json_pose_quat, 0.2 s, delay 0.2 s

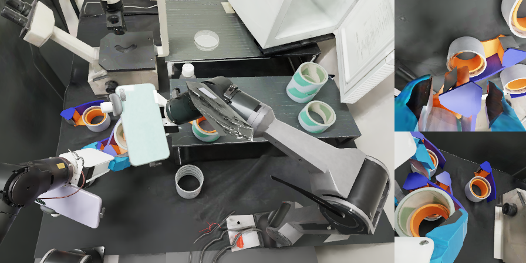R 284 94 191, 27 63 -73, 92 6 39, 95. L 259 158 123, 45 -22 -87, 47 88 2, 57. Camera -3 5 714, 45 -14 -88, -18 -98 7
{"right": {"position": [0.284, 0.094, 0.191], "rotation": [0.104, -0.586, -0.720, -0.356], "gripper": 0.095}, "left": {"position": [0.259, 0.158, 0.123], "rotation": [0.253, 0.234, 0.937, -0.053], "gripper": 0.057}}

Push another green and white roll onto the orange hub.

{"right": {"position": [0.292, 0.089, 0.167], "rotation": [0.115, -0.625, -0.699, -0.328], "gripper": 0.061}, "left": {"position": [0.258, 0.158, 0.122], "rotation": [0.252, 0.236, 0.937, -0.052], "gripper": 0.024}}
